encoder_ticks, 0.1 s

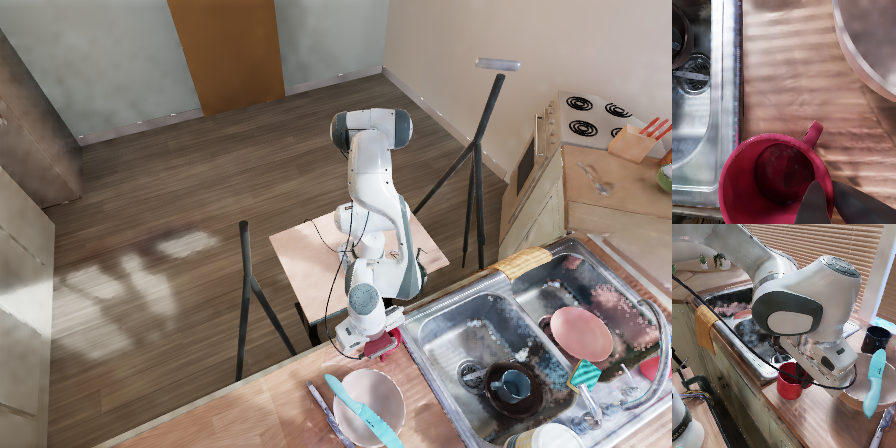R joints -19 -21 -13 -153 4 128 12, 329 -172 70, -1 18 -98, -1 -98 -18, 9. Camera 650 -459 1124, -57 29 -77, 45 90 0
1834,1812,1898,307,2096,3510,2181,9

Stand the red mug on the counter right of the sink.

1827,1811,1900,296,2082,3539,2189,0
